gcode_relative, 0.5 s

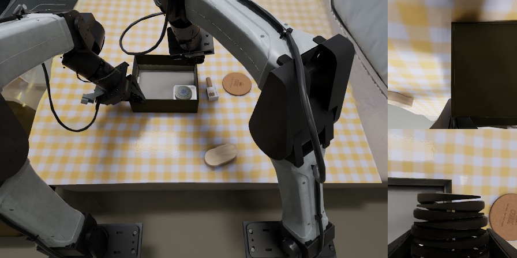R 463 -8 138, 42 -12 -90, 3 -99 15, 60. L 347 138 84, -4 -53 -84, 100 2 -6, 2. Camera 48 0 551, 41 -1 -91, -2 -100 0

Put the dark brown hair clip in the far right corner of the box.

T1 G91 G1 X6.3 Y26.8 Z-8.2 A-0.6 B0.0 C1.0 S54.0
T2 G91 G1 X0.0 Y0.0 Z0.0 A0.0 B0.0 C0.0 S0.0
